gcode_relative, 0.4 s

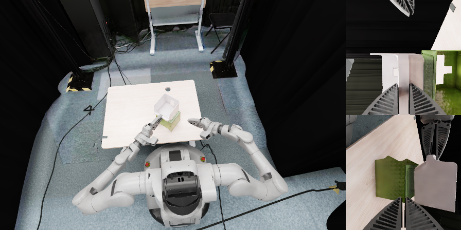R 452 -122 176, 57 68 -46, 29 35 89, 4. L 493 79 194, 77 -64 -5, -5 2 -100, 19. Camera -140 23 1300, 50 -3 -86, -9 -100 -2

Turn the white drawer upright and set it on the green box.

T1 G91 G1 X0.0 Y0.0 Z0.0 A0.0 B0.0 C0.0 S5.6
T2 G91 G1 X-1.4 Y-2.0 Z-0.8 A-0.3 B0.3 C-0.1 S0.0
